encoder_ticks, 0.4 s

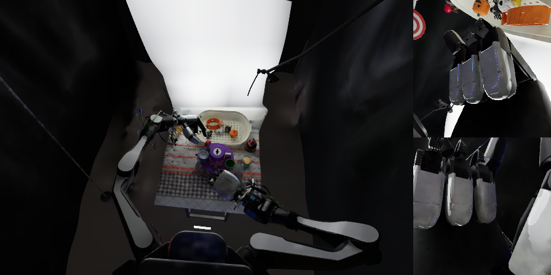R joints -35 -22 7 -1 31 -97, 260 -59 192, 7 43 -90, -53 -75 -40, 37, tips 35 102 72, 38 40 77, 22 74 7, 37 72 -7, 50 71 -23. L joints 16 -88 123 99 -49 -90, 517 35 140, -57 -80 -16, 79 -49 -37, 51, tips 23 -110 80, 23 -33 82, 19 -76 9, 34 -74 0, 49 -77 -18. Camera -94 -8 1162, 52 1 -86, 4 -100 1
1651,1803,2129,2039,2399,947,37,35,102,72,38,40,77,22,74,7,37,72,-7,50,71,-23,2235,1051,3452,3172,1495,1022,51,23,-110,80,23,-33,82,19,-76,9,34,-74,0,49,-77,-18

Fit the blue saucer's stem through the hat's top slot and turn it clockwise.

1595,1684,2334,1632,2493,1048,29,35,101,72,38,41,77,22,74,7,37,72,-7,50,71,-23,2235,1051,3453,3172,1495,1022,58,23,-109,80,23,-33,82,19,-76,9,34,-74,0,49,-77,-18
